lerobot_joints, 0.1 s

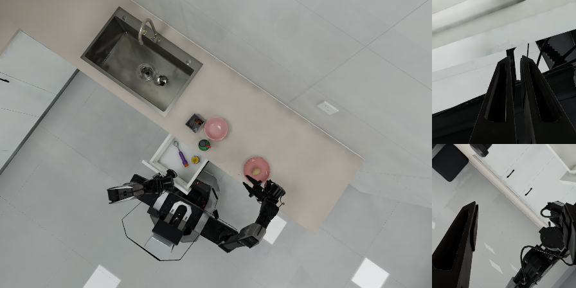R joints -4 122 -108 62 59 58, 396 -233 218, 22 84 -49, -73 -19 -66, 49. L joints -52 98 -34 24 8 -21, 137 204 13, 10 5 -99, -47 -88 -9, 5. Camera 422 -28 1478, 5 3 -100, 49 -87 0
{"right_j1.pos": -3.6, "right_j2.pos": 121.5, "right_j3.pos": -107.7, "right_j4.pos": 61.5, "right_j5.pos": 59.1, "right_j6.pos": 58.2, "right_grip.pos": 53, "left_j1.pos": -52.3, "left_j2.pos": 97.6, "left_j3.pos": -33.9, "left_j4.pos": 23.8, "left_j5.pos": 7.9, "left_j6.pos": -21.3, "left_grip.pos": 5}

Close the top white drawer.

{"right_j1.pos": -3.6, "right_j2.pos": 121.5, "right_j3.pos": -107.7, "right_j4.pos": 61.5, "right_j5.pos": 59.1, "right_j6.pos": 58.2, "right_grip.pos": 54, "left_j1.pos": -54.7, "left_j2.pos": 97.9, "left_j3.pos": -26.8, "left_j4.pos": 17.8, "left_j5.pos": 7.6, "left_j6.pos": -33.6, "left_grip.pos": 4}
